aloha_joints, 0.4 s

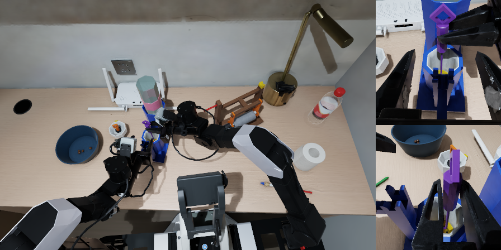R joints 45 129 -88 -28 25 -14, 380 142 157, 28 93 -24, 96 -29 -1, 16. L joints -35 83 -22 -51 23 1, 320 163 181, 91 -26 -31, -28 -96 -1, 57. Camera 1 15 851, 47 -1 -88, -12 -99 -5
[-0.619, 1.442, -0.379, -0.892, 0.401, 0.012, 0.56, 0.791, 2.244, -1.530, -0.481, 0.434, -0.237, 0.16]

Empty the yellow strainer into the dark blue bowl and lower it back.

[-0.619, 1.442, -0.379, -0.892, 0.401, 0.012, 0.57, 0.775, 2.265, -1.547, -0.476, 0.454, -0.244, 0.00]
